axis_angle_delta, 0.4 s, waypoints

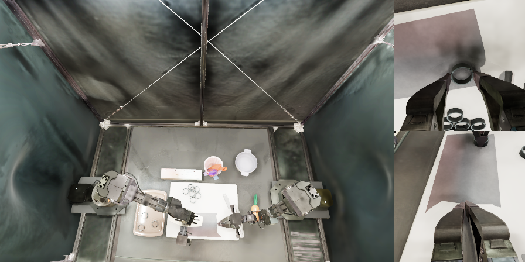R -129 -102 17, -13 87 -48, 99 15 0, 0. L -109 61 22, 2 2 -100, 12 99 2, 31. Camera -219 15 1234, 45 1 -89, 2 -100 0

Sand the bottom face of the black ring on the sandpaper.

right position: -0.2 -0.3 -0.7; rotation: -0.83 -0.36 0.42 2.1
left position: -0.7 -2.9 0.2; rotation: -0.58 0.49 -0.65 0.8; gripper: 1.4
